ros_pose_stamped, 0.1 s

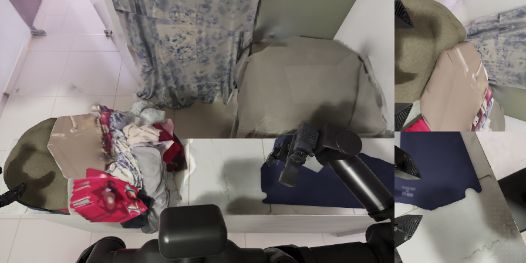R 346 -327 150, 3 5 -100, 40 91 6, 55. L 268 559 301, 70 -38 -60, -46 -89 2, 103. Camera 20 -28 1103, 45 1 -89, 0 -100 -1
right_pose: {position: {x: 0.3462, y: -0.3265, z: 0.1495}, orientation: {x: 0.206, y: 0.978, z: 0.029, w: 0.012}}
right_gripper: {position: 0.0555}
left_pose: {position: {x: 0.2681, y: 0.5590, z: 0.3015}, orientation: {x: 0.870, y: -0.207, z: 0.432, w: 0.115}}
left_gripper: {position: 0.1030}

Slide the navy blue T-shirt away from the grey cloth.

right_pose: {position: {x: 0.3461, y: -0.3020, z: 0.1056}, orientation: {x: 0.095, y: 0.995, z: -0.004, w: 0.000}}
right_gripper: {position: 0.0537}
